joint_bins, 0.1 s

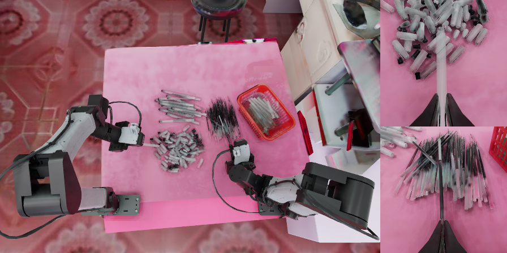R joints 66 91 5 45 42 29, 206 -126 18, 84 24 -48, 29 -96 2, 1. L joints 4 88 47 -57 36 103, 212 222 66, -8 -60 -80, -99 12 0, 9. Camera 0 40 862, 33 -1 -94, 0 -100 1

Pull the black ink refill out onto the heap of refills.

128 128 128 128 128 127 0 128 128 128 128 128 128 0
